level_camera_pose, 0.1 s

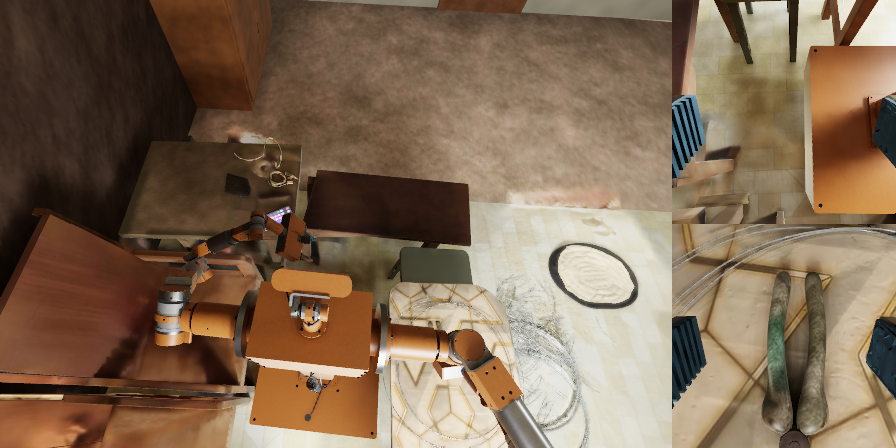R 424 1260 175, -9 78 62, 99 2 12, 76. L -73 1214 524, 58 81 -5, -10 0 -100, 81. Camera 1362, 2 89 46, 100 -2 0
R606815294491578562599502512076 L482804381558581495490500400081

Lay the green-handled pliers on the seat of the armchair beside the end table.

R609818288496581559600501505076 L482804381558581495490500400080
